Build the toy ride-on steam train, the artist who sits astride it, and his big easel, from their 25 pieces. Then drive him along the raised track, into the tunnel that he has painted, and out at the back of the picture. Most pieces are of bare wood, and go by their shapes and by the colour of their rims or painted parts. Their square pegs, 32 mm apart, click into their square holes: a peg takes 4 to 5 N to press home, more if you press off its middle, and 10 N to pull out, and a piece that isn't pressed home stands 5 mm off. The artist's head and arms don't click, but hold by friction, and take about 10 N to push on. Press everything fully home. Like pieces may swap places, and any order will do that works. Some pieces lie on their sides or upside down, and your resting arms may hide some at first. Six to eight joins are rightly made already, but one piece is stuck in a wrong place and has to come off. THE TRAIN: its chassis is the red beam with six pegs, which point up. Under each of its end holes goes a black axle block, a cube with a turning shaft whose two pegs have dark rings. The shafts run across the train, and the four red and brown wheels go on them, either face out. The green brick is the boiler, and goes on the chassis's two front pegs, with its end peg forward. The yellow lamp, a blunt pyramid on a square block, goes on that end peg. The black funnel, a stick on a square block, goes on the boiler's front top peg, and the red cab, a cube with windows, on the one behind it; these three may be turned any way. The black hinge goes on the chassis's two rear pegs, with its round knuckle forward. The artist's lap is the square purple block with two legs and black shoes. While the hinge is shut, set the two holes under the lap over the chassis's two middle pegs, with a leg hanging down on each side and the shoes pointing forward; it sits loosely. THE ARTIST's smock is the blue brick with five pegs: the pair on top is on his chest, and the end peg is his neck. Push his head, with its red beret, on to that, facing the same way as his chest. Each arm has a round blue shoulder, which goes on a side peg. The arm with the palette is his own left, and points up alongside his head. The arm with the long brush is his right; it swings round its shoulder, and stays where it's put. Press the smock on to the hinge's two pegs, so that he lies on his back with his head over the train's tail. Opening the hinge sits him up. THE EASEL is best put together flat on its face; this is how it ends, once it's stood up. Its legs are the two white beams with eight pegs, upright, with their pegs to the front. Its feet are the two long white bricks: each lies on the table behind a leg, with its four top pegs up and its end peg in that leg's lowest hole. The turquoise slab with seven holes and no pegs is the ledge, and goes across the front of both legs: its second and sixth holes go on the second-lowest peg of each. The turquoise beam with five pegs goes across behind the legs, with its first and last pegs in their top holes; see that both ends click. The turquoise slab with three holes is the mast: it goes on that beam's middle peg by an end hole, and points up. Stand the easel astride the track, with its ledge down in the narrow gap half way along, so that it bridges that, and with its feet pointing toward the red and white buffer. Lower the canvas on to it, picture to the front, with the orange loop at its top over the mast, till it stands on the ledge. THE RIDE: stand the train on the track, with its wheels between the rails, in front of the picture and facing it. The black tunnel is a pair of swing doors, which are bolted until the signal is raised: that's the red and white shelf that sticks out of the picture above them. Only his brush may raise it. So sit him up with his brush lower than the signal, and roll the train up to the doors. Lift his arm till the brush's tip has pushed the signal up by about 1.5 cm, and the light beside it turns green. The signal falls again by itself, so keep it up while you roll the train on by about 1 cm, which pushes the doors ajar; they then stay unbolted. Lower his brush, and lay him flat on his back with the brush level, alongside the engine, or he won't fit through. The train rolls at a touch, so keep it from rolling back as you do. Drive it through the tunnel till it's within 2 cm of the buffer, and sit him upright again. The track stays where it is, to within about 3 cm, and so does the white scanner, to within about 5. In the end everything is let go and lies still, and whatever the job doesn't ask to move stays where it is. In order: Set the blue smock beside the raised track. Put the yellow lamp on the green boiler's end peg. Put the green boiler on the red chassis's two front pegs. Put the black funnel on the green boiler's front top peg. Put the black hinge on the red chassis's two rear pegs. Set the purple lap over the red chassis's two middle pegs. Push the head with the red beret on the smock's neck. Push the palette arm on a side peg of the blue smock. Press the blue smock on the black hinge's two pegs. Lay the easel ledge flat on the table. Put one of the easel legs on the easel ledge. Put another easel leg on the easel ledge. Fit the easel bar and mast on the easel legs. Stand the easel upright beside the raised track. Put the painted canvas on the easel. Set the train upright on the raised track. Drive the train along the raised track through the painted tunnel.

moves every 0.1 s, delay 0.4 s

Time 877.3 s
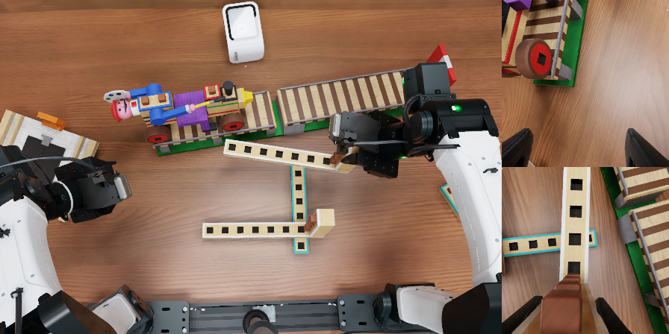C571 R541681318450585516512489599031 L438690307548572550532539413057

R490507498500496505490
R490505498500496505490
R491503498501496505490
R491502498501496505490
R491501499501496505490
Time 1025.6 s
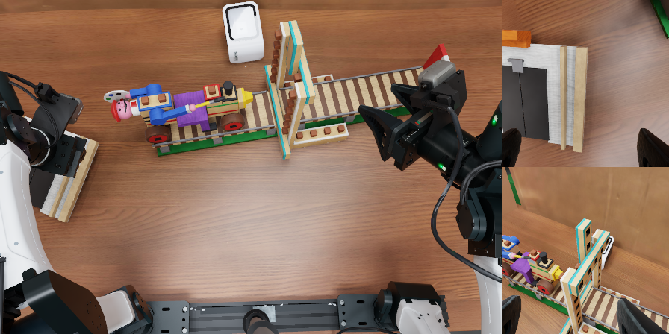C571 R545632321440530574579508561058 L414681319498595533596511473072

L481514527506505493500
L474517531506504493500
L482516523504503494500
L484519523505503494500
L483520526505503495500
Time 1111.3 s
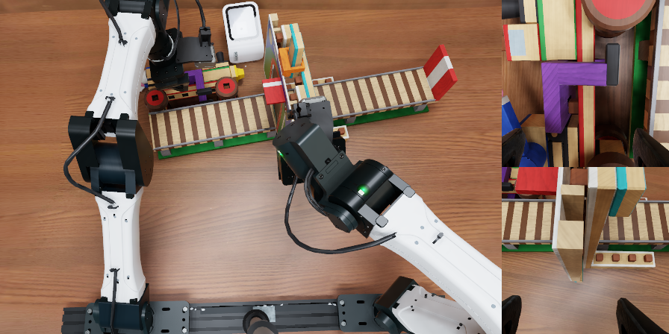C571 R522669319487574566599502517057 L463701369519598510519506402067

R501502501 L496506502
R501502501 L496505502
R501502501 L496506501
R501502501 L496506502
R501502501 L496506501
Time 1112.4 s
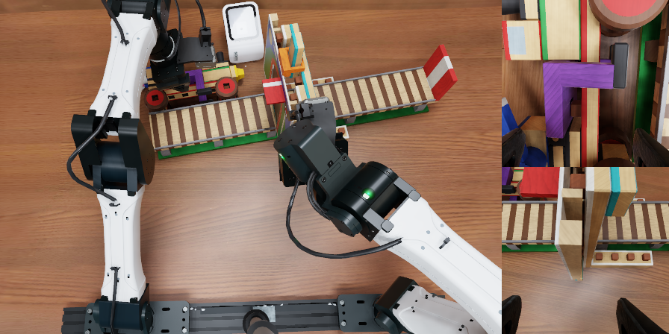C571 R522668319488574566599502516057 L462702370518598509520505402067

R500502500 L496506501
R500502500 L496505501
L497505501
R500502500 L497504501
L497504501
L497504501
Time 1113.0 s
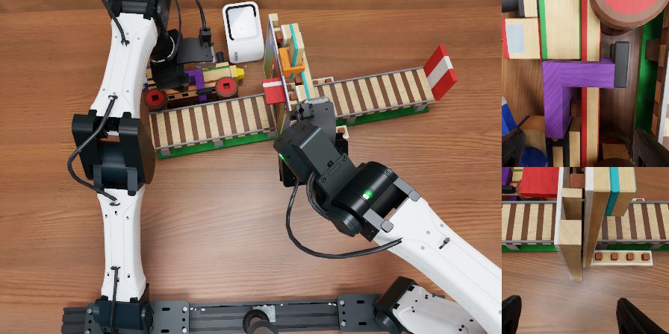C571 R522668318488574567599502516057 L462703370518598509520505402067

L497504501
L497504501
L497504501
L497504501
L497504500
L497504500
L498512501498500501500
L499519501497500501500
L501525501496500501500
L502528501495500501500
L502527502497500501500
L502523503
L502518502
L501516497497500501500
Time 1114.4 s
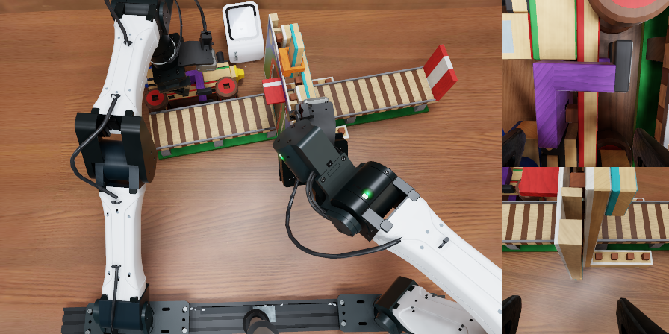C571 R522668319488574566599502516057 L462708370518598505520501402067

L501515497497500501500
L502517497
L502519497
L503521496497500501500
L503521496497500501500
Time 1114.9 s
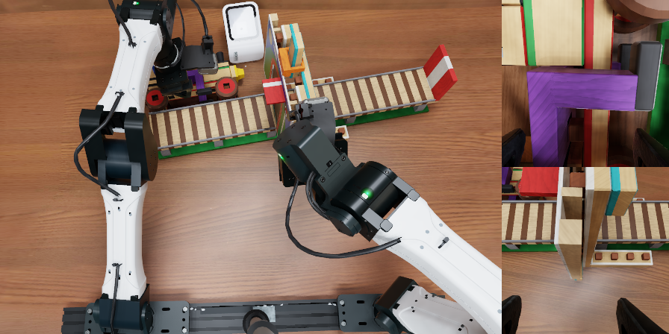C571 R522668319488574566599502516057 L462712371518598506521502402067

L503518495497500502500
L502515495497500502500
L502513496497500501500
L502511496
L502511496
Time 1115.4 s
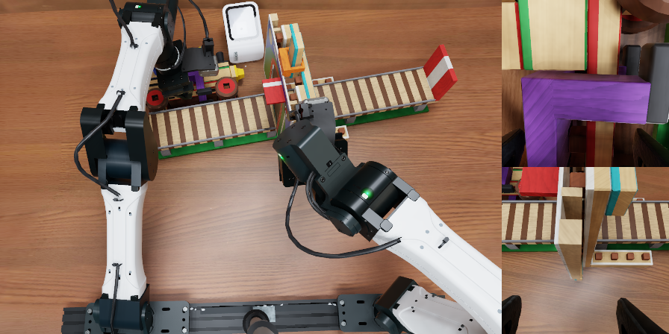C571 R522668319488574566599502516057 L463715372518598506521502402067

L502511496
L502511496
L502511496
L502511496
L502511496
L502511497
L501509498
L500506498
L499504499
L499503499
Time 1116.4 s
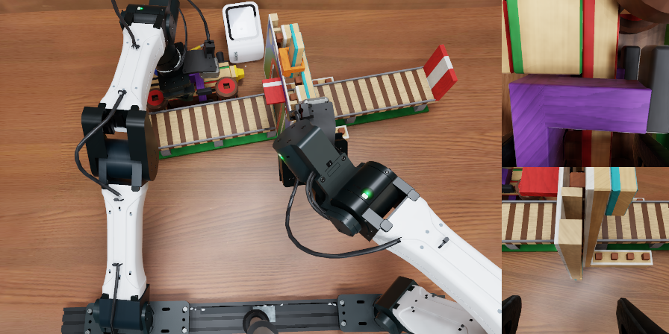C571 R522668319488574566599502516057 L463717371517598505521501402067

L499502500
L499502500
L499502500
L499502500
L499502500
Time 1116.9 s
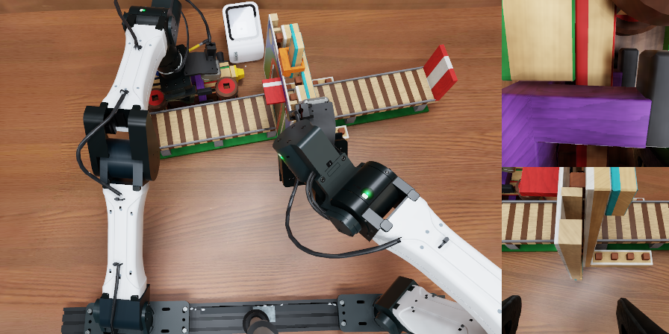C571 R522668319488574566599502516057 L463718371517598504521500402067

L499502500
L499502500
L499502500
L499502500
L499502500
L499502500500500501460
L499502500500500501460
L499501499500500501460
L500502497499500500460
L500502497499500500460
L500502497499500500460
L500502497
L500502497
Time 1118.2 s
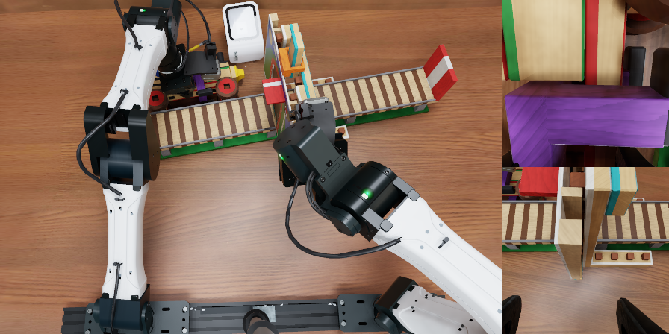C571 R522668319488574566599502516057 L463718371517598505521501402041

L500502497
L500502497
L500502497
L500502497
L500502497
L500502497
L500502496499500500514
L501501495499500500511
L501501495498500500509
L500496496
L500494498
L500494497
L500494496
L500492496
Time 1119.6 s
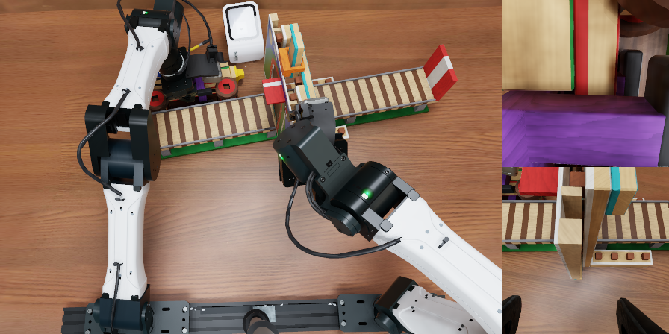C571 R522668318488574566599502516057 L464720370517598504521500402051

L499490495
L499489495
L499488495
L499487495
L499487494
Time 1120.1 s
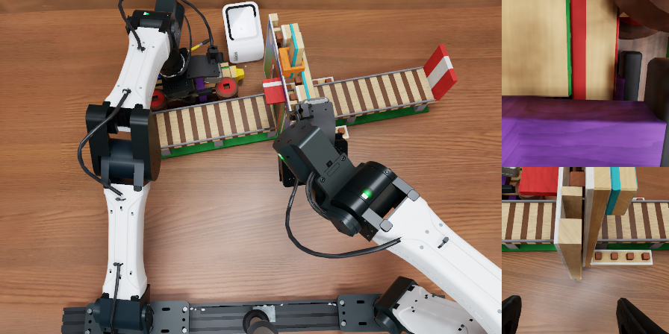C571 R522668318488574566599501516057 L464721370517598503521500402051

L499486494
L499485494
L499484494
L499484494
L499484495
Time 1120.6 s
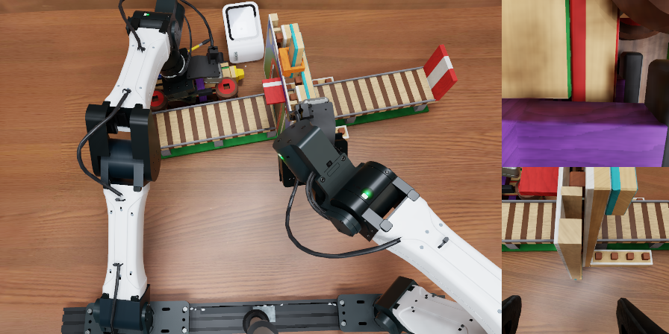C571 R522668318488574566599501516057 L464721370517598504521500402051

L499485495
L499484495
L499485495
L499485495
L499484495
L499484495
L499484495
L499484495
L499484495
L499484495
L499484495
L500485495
L499484495
L499485496
L500486497
L500486497
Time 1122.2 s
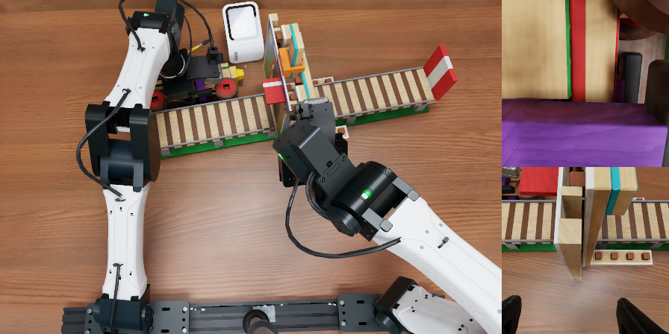C571 R522668318488574566599501516057 L464720370517598503521500402051

L499486497
L499486497
L499486497
L499486497
L500486497
L500486497
L499486497
L500485496
L500484496
L499483496
L499482496
L499481495
L499480495
L499480495
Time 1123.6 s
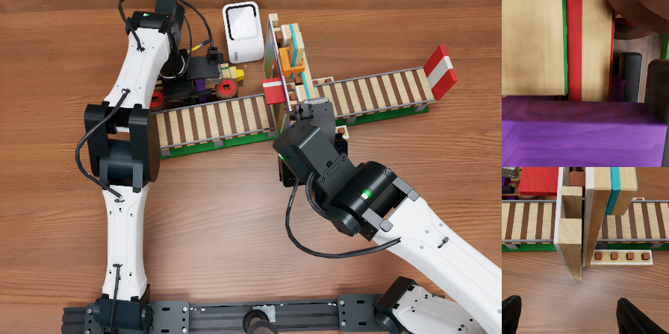C571 R522668318488574566599501516057 L464720369517599503521500402051

L500480498
L500480499
L500481500
L500481500503500500500
L500481501503500500500
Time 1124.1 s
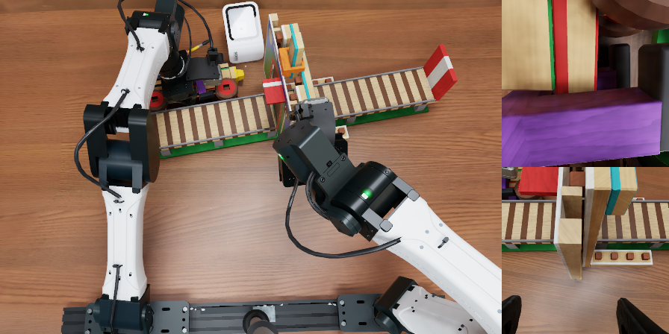C571 R522668318488574566599501516057 L464719368517599502521498402051

L500481501503500500500
L500481501503500500500
L499481501503500500500
L500481501503500500500
L500482503504500500500
L500483503504500500500
L500483503504500500500
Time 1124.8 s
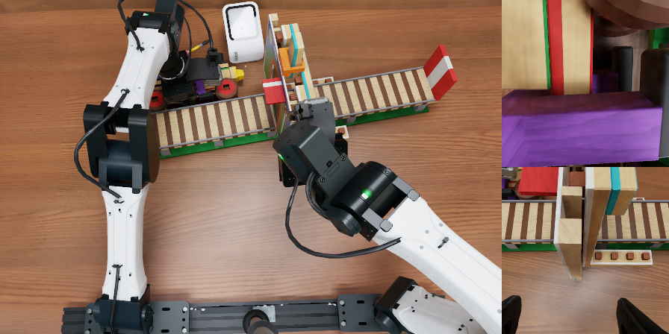C571 R522668318488574566599501516057 L464719367517599501521497402051

L500484503504500500500
L501485502503500499500
L501486502503501499500
L501486503503501499500
L501487503503501499500
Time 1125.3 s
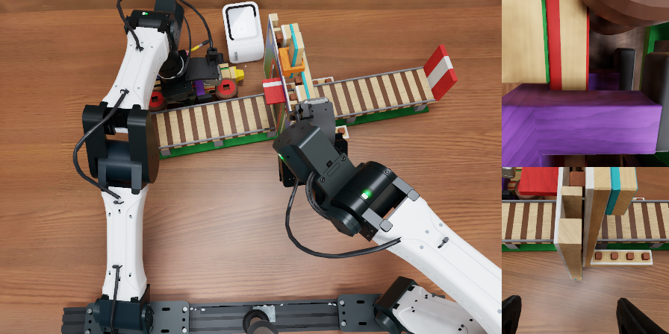C571 R522668318488574566599501516057 L464718367516599501522498402051

L501486503503500499500
L501486503503500499500
L501486503503500499500
L501486503503500499500
L501486503503501499500
L501487503503501499500
L501488503503500499500
L501488503503500499500
L501489503
L501491502
L501494502
L501495502
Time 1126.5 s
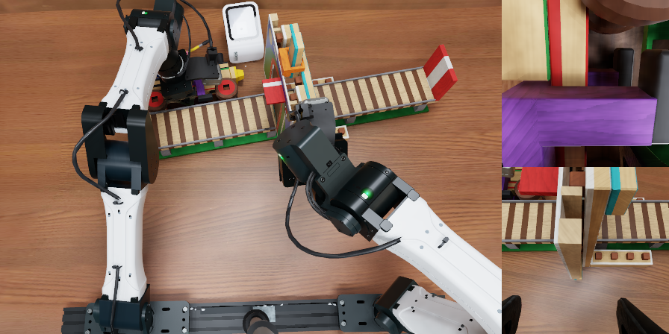C571 R522668318488574566599501516057 L464717367516599502522498402051

L501496502
L501496502
L501499503
L501501504
L501504505
L500506506
L500509507500501499500
L500511507
L500511509
L500515505
L500517504
L500517503
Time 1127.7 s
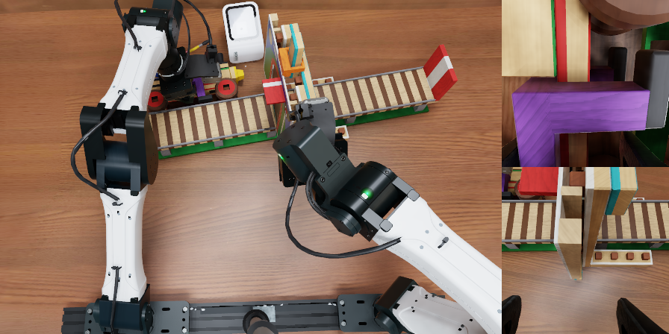C571 R522668318488574566599501516058 L464714368516599504522501402051

L500517503
L500517503
L500517503
L499517503
L500514503
L501509504
L501507504
L501508504
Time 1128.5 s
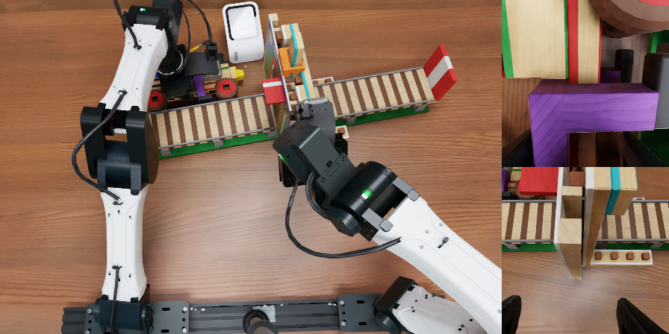C571 R522668318488574566599501516058 L464716368516599503522500402051

L500508504
L500508504
L501508503
L501508503
L501509503
L500508503
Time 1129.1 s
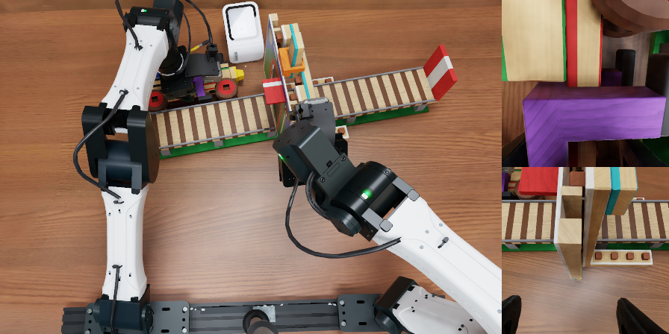C571 R522668318488574566599501516058 L464716369516599504522500402051

L500509503
L501509503
L501509503
L500509503
L500509503
L501508503
L501509503
L501510503
L501511504
L500512504
L501513504
L501510503
L500505502
L500505502
L500505503
L501505503
L501505503
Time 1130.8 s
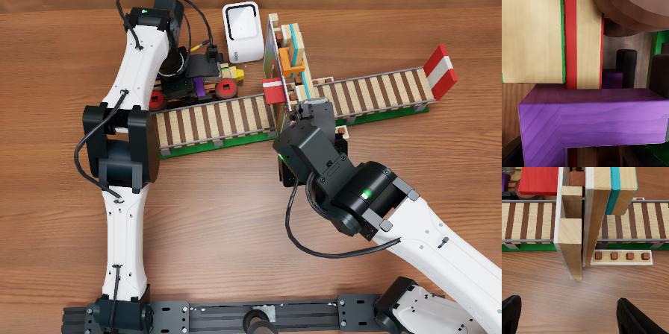C571 R522668318488574566599501516058 L464717369516599503521500402051

L501505503
L500505503
L500505503
L501505503
L501505503
L501505503
L501506502
L501506502
L501506502
L501506502
L501506502
L501506502
L501506502
L501506502
L501506502
L501506502
L501506502
L501506502
L501506502
L501506502
L501505502
L501504501
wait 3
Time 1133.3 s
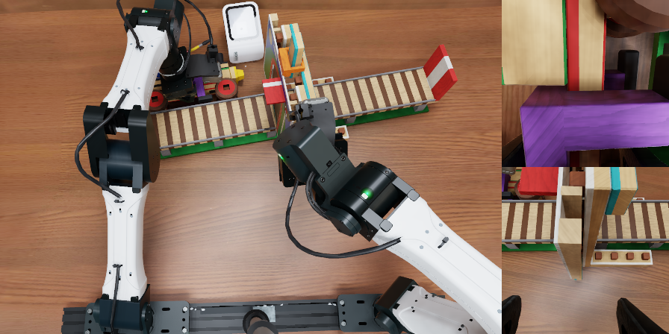C571 R522668318488574566599501516058 L464718369516599503521499402051

L501500500500500500460
L501500500500500500460
L500499500500500500470
L500500499500500500470
L500500499500500500470
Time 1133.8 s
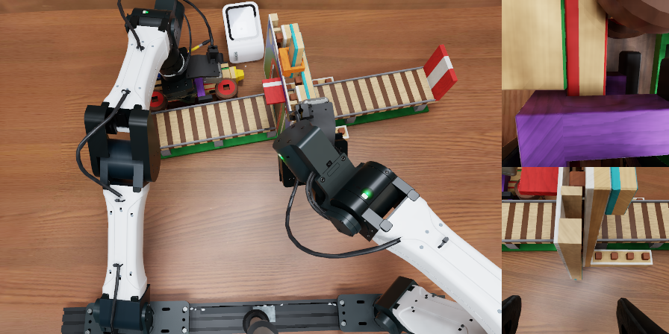C571 R522668318488574566599501516058 L464718370516599503521500402030

hold
L499500498
L500500498
hold
L495493503505500501490
L489486509510499502490
L486478508514500503490
L483470509516500504490
L480462509517500505490
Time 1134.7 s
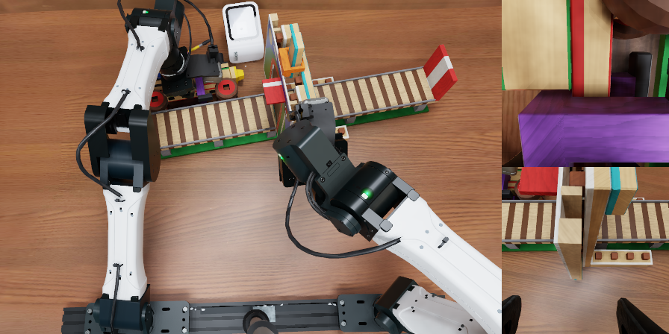C571 R522668318488574566599501516058 L464718370516599504521500402030

L478455510519500505490
L479446508522499506490
L482437505523499506490
L486427501526499506490
L489421501530499507490
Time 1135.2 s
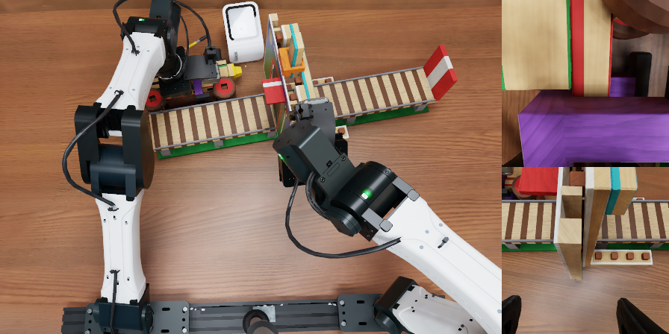C571 R522668318488574566599501516058 L462716371515597517520514403030

L491425497531498507490
L493432494531498507490
L495442488529498507490
L499448483528498508490
L502453480528498508490
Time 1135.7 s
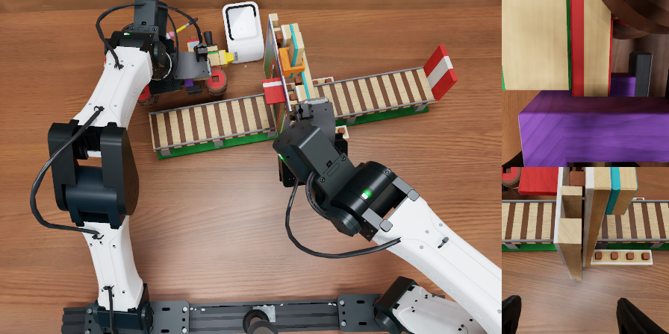C571 R522668318488574566599501516058 L458701372510589545518543412030

L502455479529498508490
L501460476530497507490
L501465474529496507490
L501469470528496507490
L502471469528495507490
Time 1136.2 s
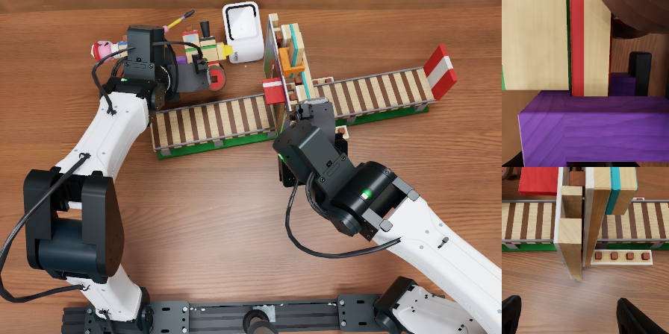C571 R522668318488574566599501516058 L459690367505569573514572431030

L503474467529495506490
L504477467528495506490
L499481474520494504490
L498488480515494503490
L498487486515493502490
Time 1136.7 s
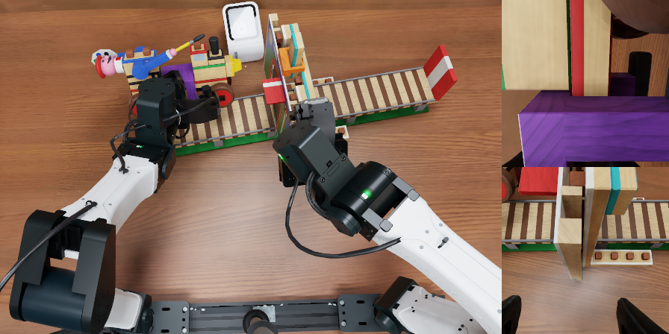C571 R522668318488574566599501516058 L464687357503538592507592462030

L500491488514494501490
L499501489508495502490
L496504491505495501490
L496498495505495500490
L498495497506495499490
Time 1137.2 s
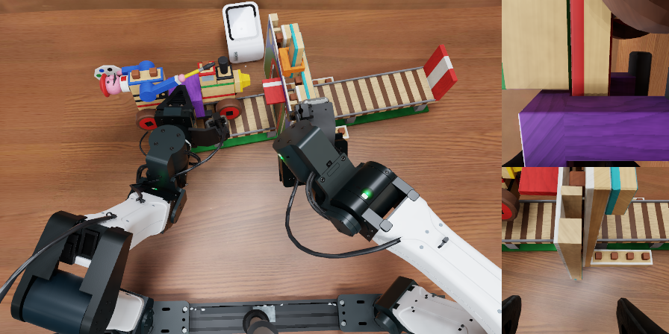C571 R522668318488574566599501516058 L468685350502517599503599483030

L498495497506495499490
L498496496505495499490
L498497495505496499490
L497494496505496498490
L495491496504496498490
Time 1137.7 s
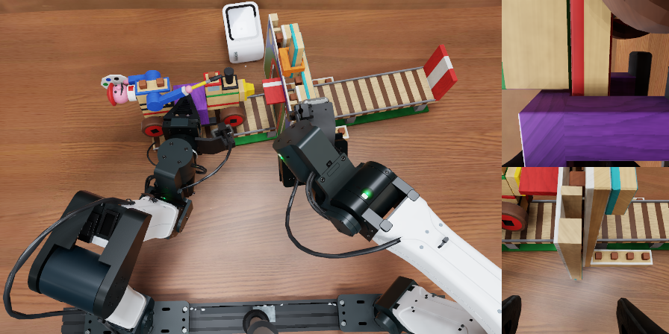C571 R522668318488574566599501516058 L469690348500515599501599485030

L494489496504496498490
L495487497505496498490
L494487497505496498490
L495487497505496498490
L495487497505496498490
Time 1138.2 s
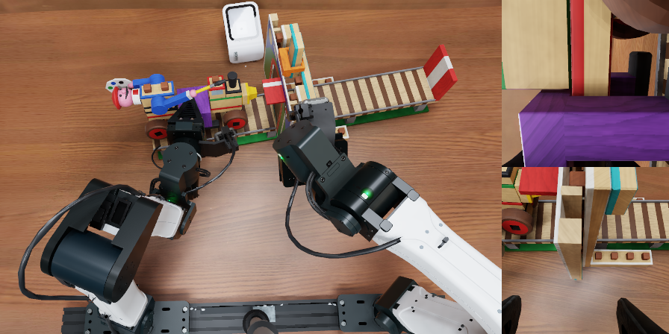C571 R522668318488574566599501516058 L470693348500515599500599485030

L495487497505496498490
L495487497505496497490
L495489496506495497490
L494491496506495496490
L493494495506495496490
L493495495506494496490
L493494495507494496490
L493495494507494495490
L493493495505495496490
L493492495504495496490
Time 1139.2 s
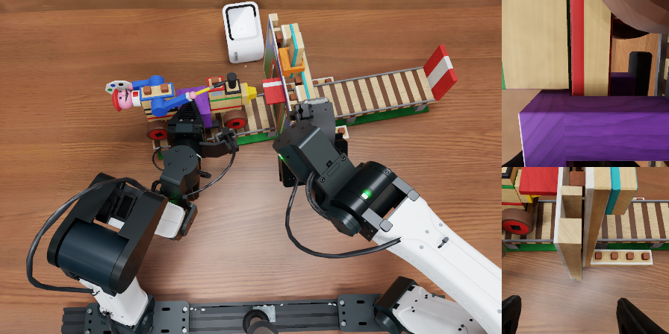C571 R522668318488574566599501516058 L470694348499512599501599488030

L494489496504496496490
L495489496504496496490
L495488496504496496490
L495488496504496496490
L495488496504496496490
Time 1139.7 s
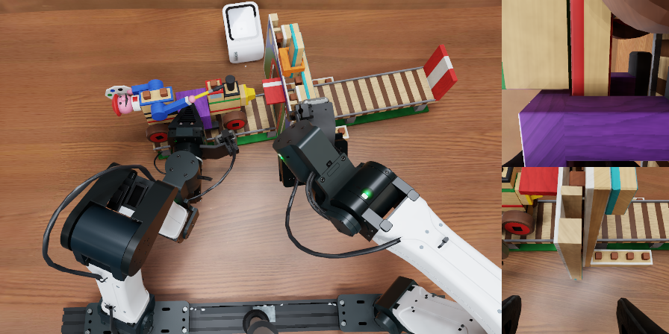C571 R522668318488574566599501516058 L469695348497509600501600491030

L495488496504496496490
L495490496504496496490
L495493496503496496490
L495495496503496496490
L495495496503496496490
L495496497503496496490
L494498496502496496490
L494498496502497497490
L495497496501497496490
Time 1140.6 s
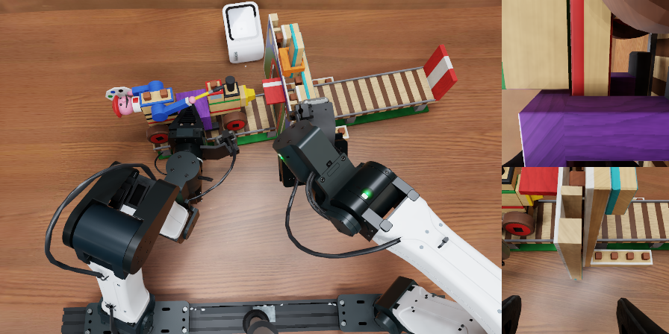C571 R522668318488574566599501516058 L469696348497510599502600491030

L495497497501497496490
L495497497501497496490
L495497497501497496490
L495497497501497496490
L495497497501497496490
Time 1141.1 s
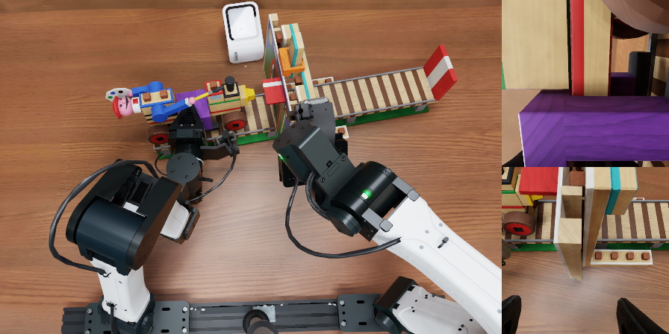C571 R522668318488574566599501516058 L469696347496509600502600492030

L495497497501497496490
L495497497501497496490
L495497497501497497490
L495497497501497497490
L495498497501497497490
L495498497501497497490
L495498497501497497490
L496498497501497498490
L496498497500497498490
L496498497500498498490
L496498497501498498490
L496498497
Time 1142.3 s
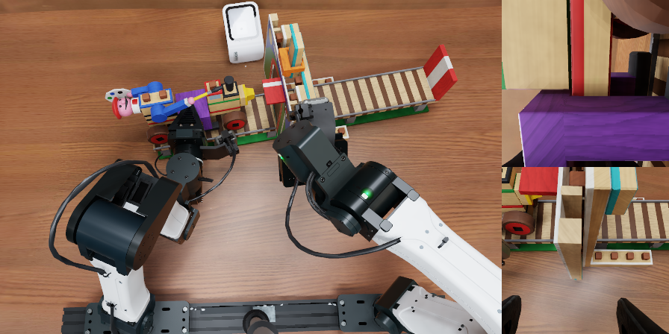C571 R522668318488574566599501516058 L469696347496508600503600492030

L496498497
L496498497
L497499497
L497498497
L497499497
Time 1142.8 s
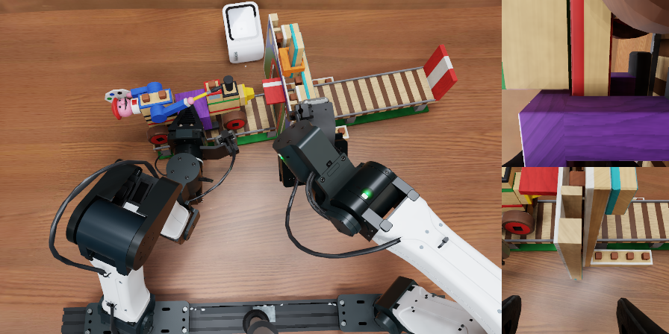C571 R522668318488574566599501516058 L469696347495508600504600492030

L497499497
L497499497
L497499497500499499514
L497499497
L498498498
L498497499501499501489
L498497499501499501489
L498497499501499502494
L499496500
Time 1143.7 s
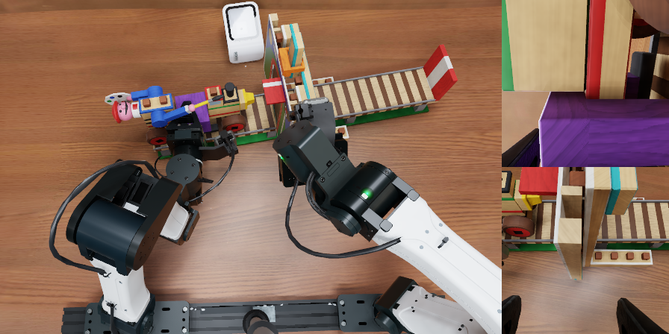C571 R522668318488574566599501516058 L469696347495508600507599492043

L499496500
L499496500
L499496500501499501507
L499496500501499501507
L499496500
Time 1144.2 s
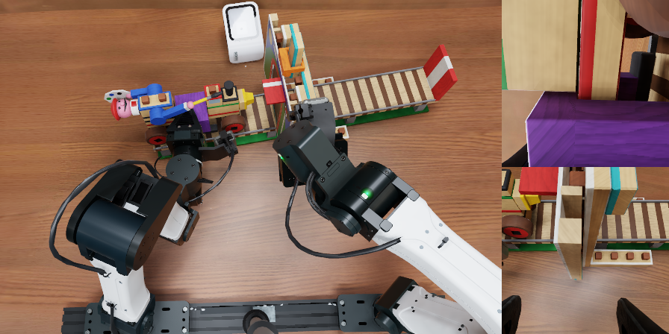C571 R522668318488574566599501516058 L468697347495509599507599492033

L499497500
L500497500
L500497500
L500497500501500501514
L500497500501500501514
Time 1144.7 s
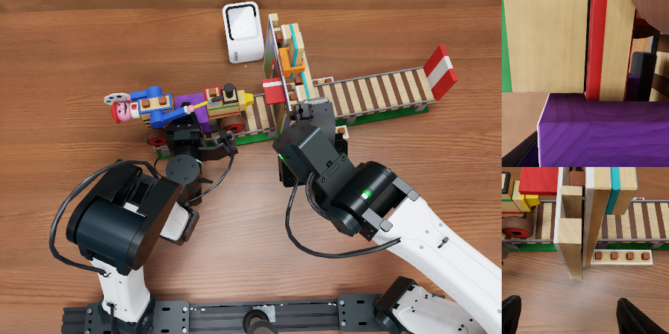C571 R522668318488574566599501516058 L468696347494509599507599492039

L500498500500500502507
hold
hold
hold
hold
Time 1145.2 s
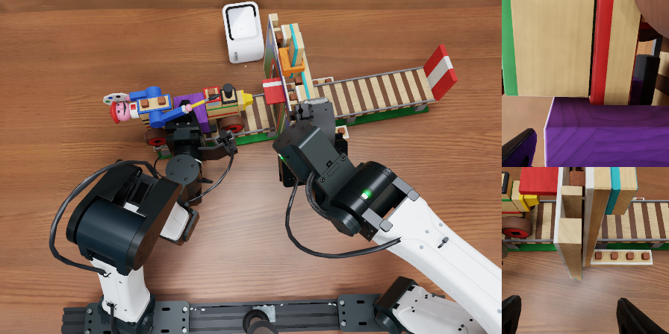C571 R522668318488574566599501516058 L468696347494508600507599493053

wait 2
L500498500
L500498500
L500497500
L500498500
L500498500
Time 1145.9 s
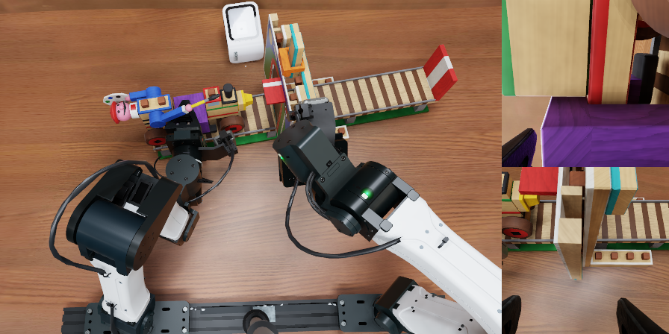C571 R522668318488574566599501516058 L468696347494508599505600492053

L500498500
L500498500
L500498500
L500498500
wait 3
L501502492497500499500
L502505484494500498500
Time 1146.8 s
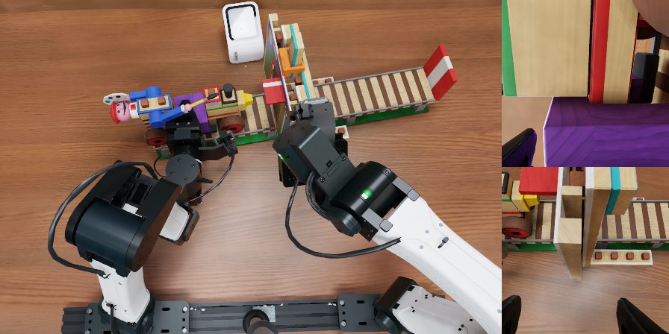C571 R522668318488574566599501516058 L468696347494508599505600492053

L503505477492500497500
L502505475491500496500
L500504475490499495500
L500502475489498494500
L499498476487498494500
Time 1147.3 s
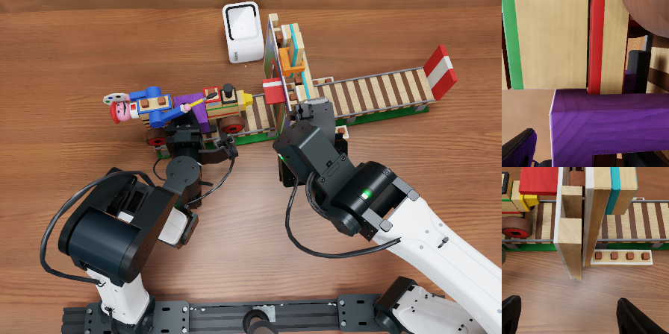C571 R522668318488574566599501516058 L469696343494514599504599487053

L498494477487498493500
L497487479488498492500
L498483482488498491500
L500476487489498490500
L503470491491499488500
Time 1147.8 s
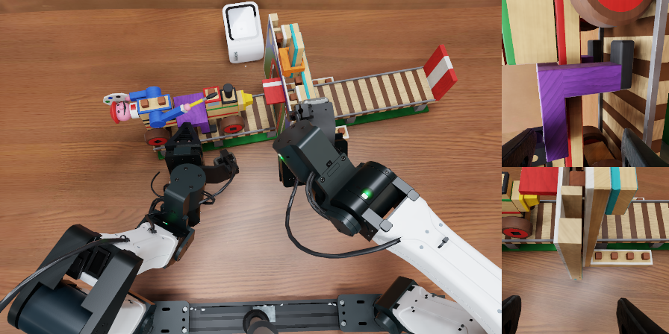C571 R522668318488574566599501516058 L468697331494535594505594465053

L503473495492496482500
L503479497493494476500
L499484498493491473460
L497487496492490472460
L496488495491490471467
